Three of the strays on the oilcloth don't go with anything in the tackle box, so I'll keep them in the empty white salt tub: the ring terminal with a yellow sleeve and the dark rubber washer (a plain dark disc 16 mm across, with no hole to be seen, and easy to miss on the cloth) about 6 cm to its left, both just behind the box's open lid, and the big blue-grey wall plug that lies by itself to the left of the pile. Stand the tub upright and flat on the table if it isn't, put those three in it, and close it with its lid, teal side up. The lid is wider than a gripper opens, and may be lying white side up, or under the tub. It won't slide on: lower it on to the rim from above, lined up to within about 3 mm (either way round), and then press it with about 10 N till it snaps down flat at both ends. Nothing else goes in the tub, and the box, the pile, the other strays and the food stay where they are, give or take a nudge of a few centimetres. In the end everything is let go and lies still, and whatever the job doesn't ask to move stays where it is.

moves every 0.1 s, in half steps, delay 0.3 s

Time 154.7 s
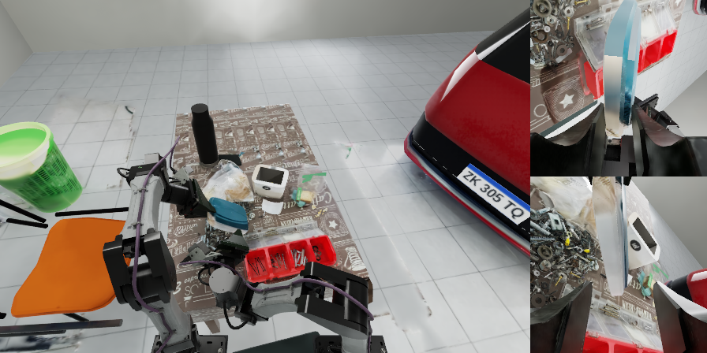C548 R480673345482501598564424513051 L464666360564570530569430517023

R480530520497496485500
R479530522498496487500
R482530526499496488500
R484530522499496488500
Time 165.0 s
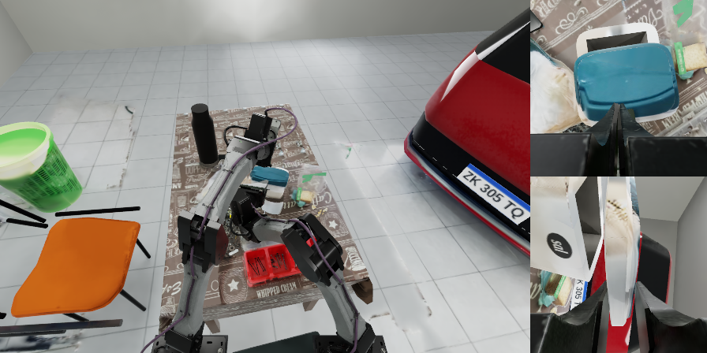C548 R508681403523514596500401514022 L507656408528565570593500463000

R495492531504494505490 L499492498
R490492527504492505490
R489496525502492503490
R491498521501492502490
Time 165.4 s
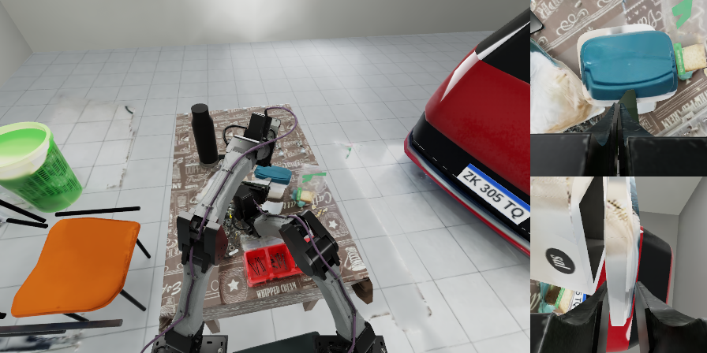C548 R511683409527513595501401514022 L507654408528565571593500463000

R492502520501492502490
R492500520501492502490
R492498520501494502490
R492496520503494500490
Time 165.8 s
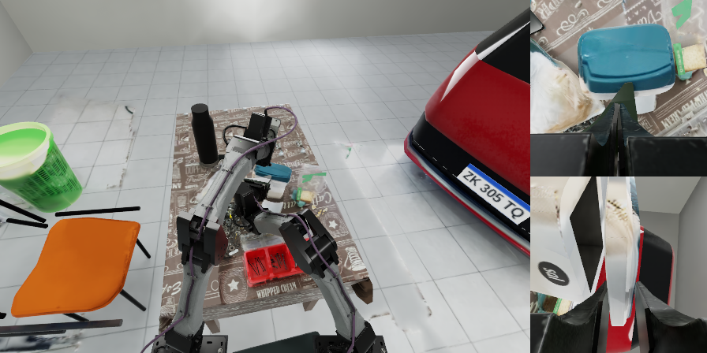C548 R511683411526513596502401513022 L507654408528565571593500463000

R491496519503494500490
R492498513500492500490
R490496510500492500490
R491494509500492500490
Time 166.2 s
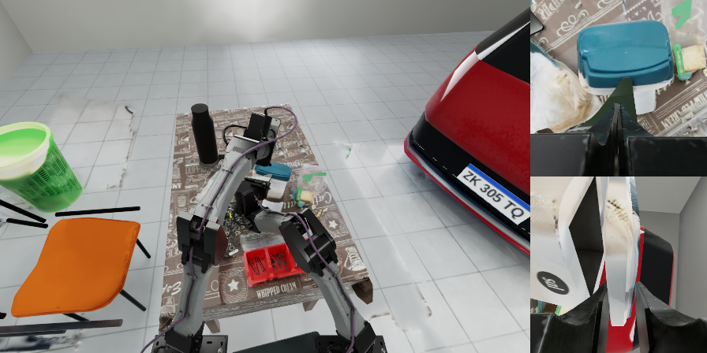C548 R511684413527512596502401512022 L507654408528564571593500463000

R490494507500494500490
R490494507500494500490
R492494506
R495496504
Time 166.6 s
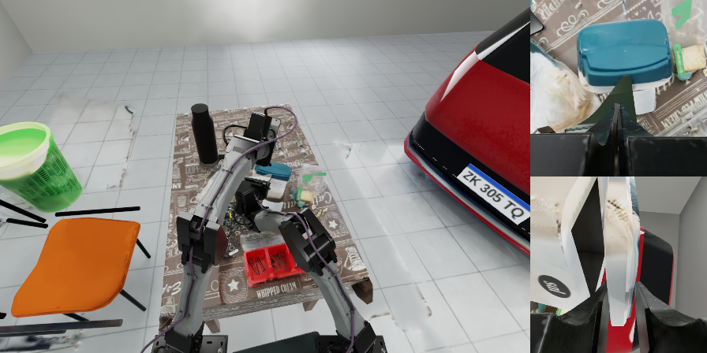C548 R511684414526513596502401513022 L507654408528564571593500463000

hold
hold
hold
hold
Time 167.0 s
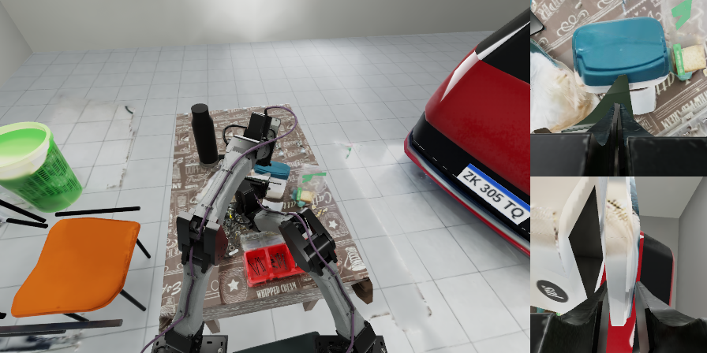C548 R510684415524513596502401513022 L507654408528564571593500463000

R500506500
R500512500
R499518498
R499522498
R499520498
R499518498
R499514498
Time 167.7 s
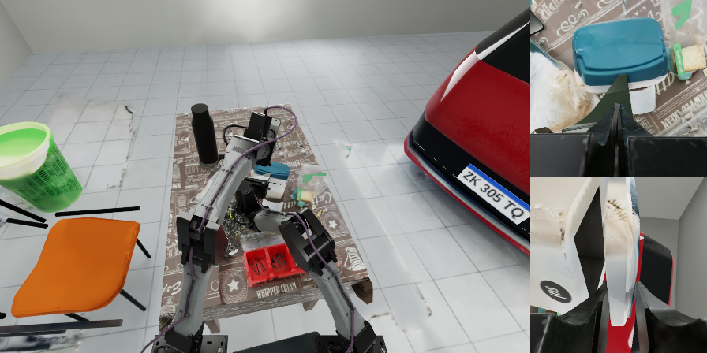C548 R510685415524514596501401514022 L507654408528565571593500463000

R499514498
R499512498
R499512498
R499512498
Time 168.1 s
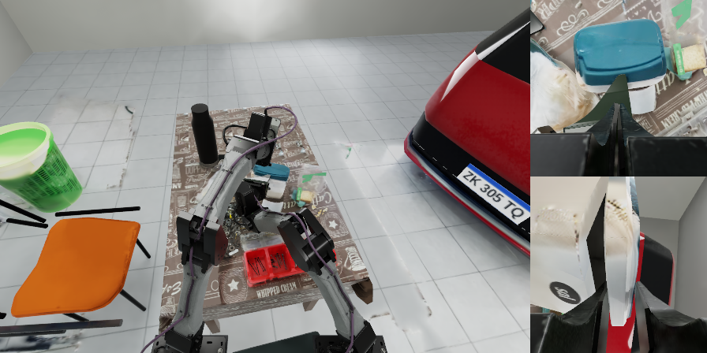C548 R510687415524514596501401514022 L507654408528565571593500463000

R499508498504500502514
R498504497503500500510
R500502497501500502508
R500500497
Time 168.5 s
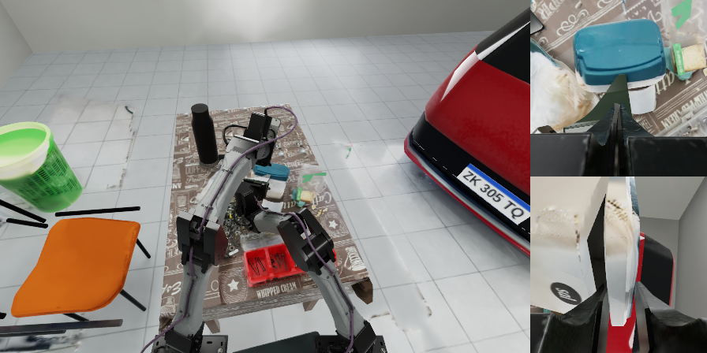C548 R510687415524513596502401513022 L507654408528565571593500463000

hold
hold
hold
hold
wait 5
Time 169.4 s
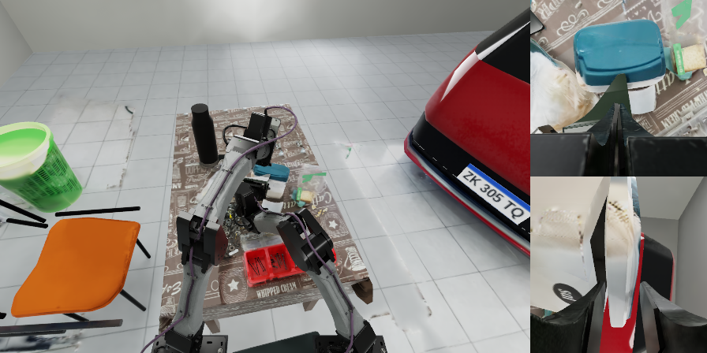C548 R510687415524512596502401512032 L507654408528565571593500463000

hold
hold
hold
hold
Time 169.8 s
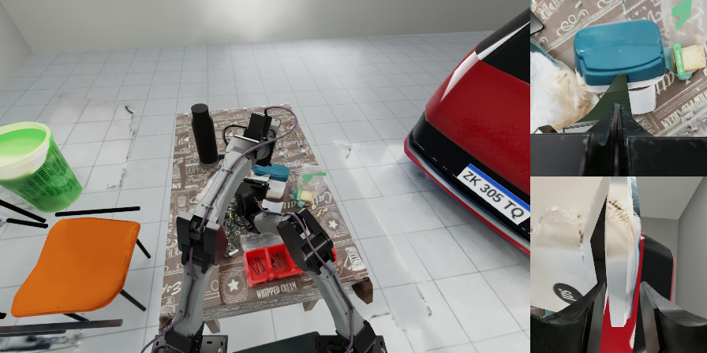C548 R510687415524512596502401512032 L507654408528565571593500463000

R495496484 L492520520500498500500
R491494467 L486538542502496499500
R493492456 L485556561502494499500
R490490448498498497500 L479576580502492499500
R490488453 L484588583502492499500
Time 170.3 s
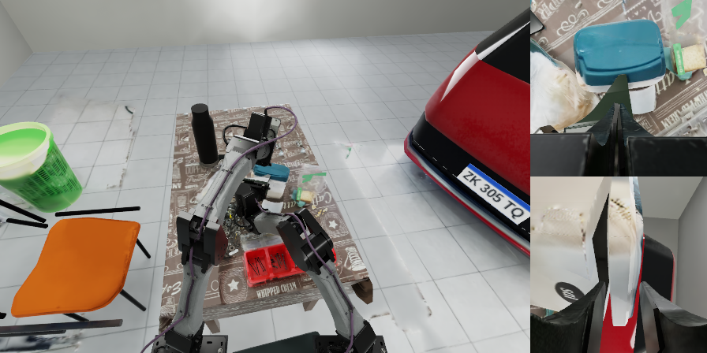C548 R510688414523512597503401511031 L507654408528564571593500464000

R496484446500490500500 L486606587500492500500
R500470438504484505500 L488610585500492500500
R501450454509486509500 L493590572
R489434471512484513500 L493586565500496500500
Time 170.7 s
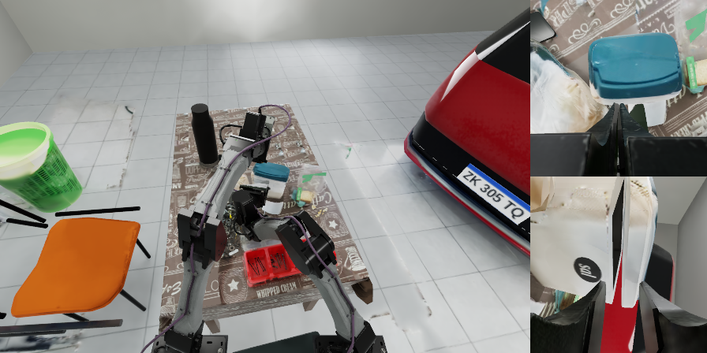C548 R509692406520515597498401516030 L503659416525563574595500468000

R483434480515484514500 L494586556498496501500
R485450483510488510500 L498592548496498501500
R486458491507492507500 L499602540491498501500
R484458499507494507500 L500600530490498503500
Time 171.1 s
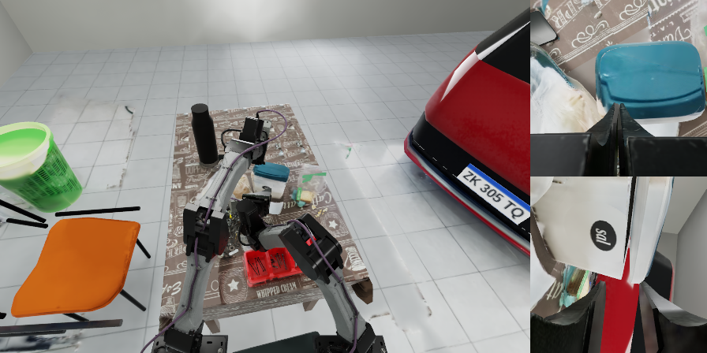C548 R511691399515515598499401516030 L501666423523562575595500470000

R487460499507496507500 L500592527490498503500
R489460498508496504500 L500582524492498503500
R489460498508496504500 L499580523492500503500
R490464497506498505500 L500584520490500503500
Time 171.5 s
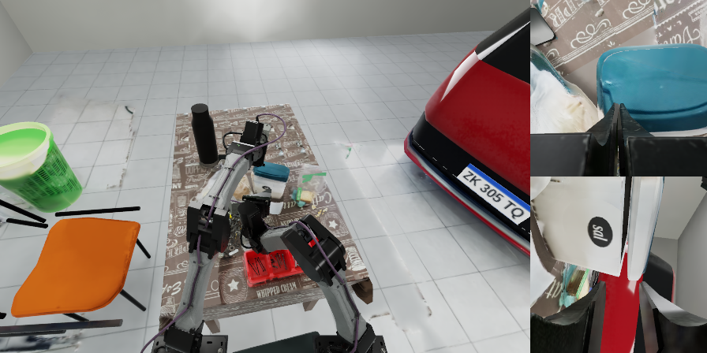C548 R511690399512515598499401515030 L501673425522565573596500470000

R494474499 L500586520490500503500
R497490500 L499588518490498503500
L499588516490498503500
R500504500 L496584515490498503500
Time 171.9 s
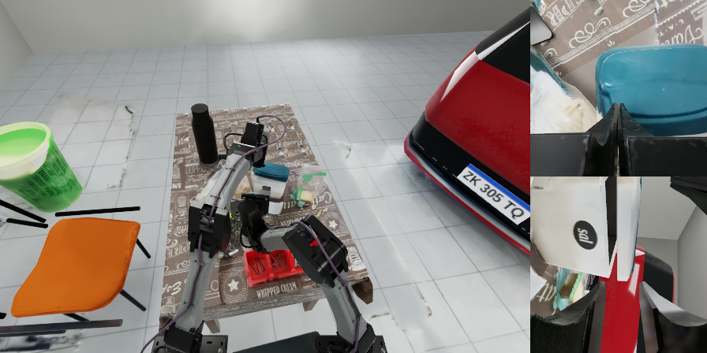C548 R509685398511512599503401512030 L501675426522565573596500470000

R500504500 L498582514490500503500
R500504500 L498582514490500503500
L496580515491498504500
L496578515490498503500
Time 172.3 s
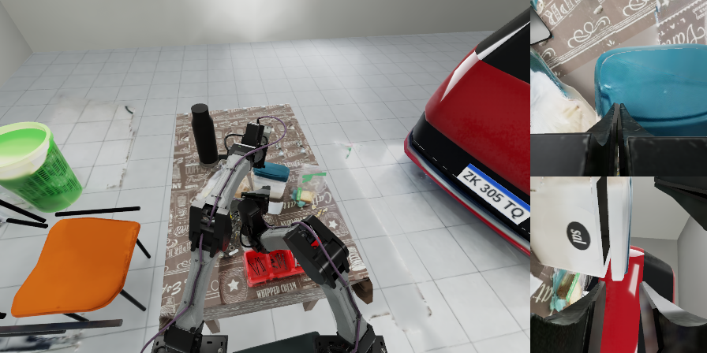C548 R509685398511512599503401512030 L501676426522566572596500470000

L498576514491498501500
L498568511492500503500
L496542508
L498534501
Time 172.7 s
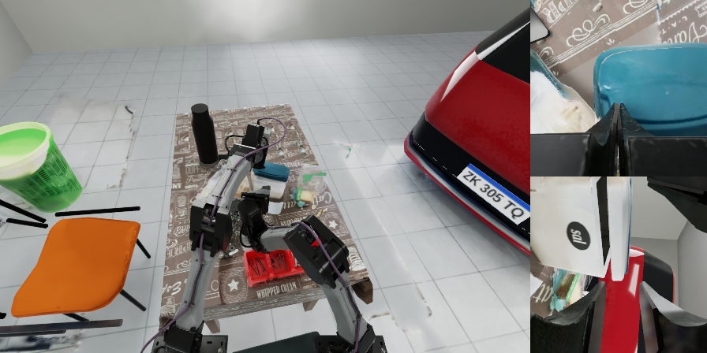C548 R509685398511512599503401512030 L501681427522567571596500471000

L499534496494500502500
L500532493492500503500
L497530490491500501500
L498528487490500503500
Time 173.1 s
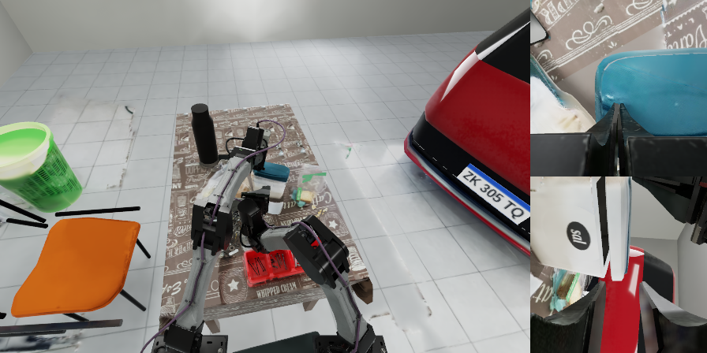C548 R509685398511512599503401512030 L501682429522566572596500471000

L499528486490500503500
L499526486490500503500
L499526486490500503500
L498526487490500503500
L499522488491500501500
L499516491494500502500
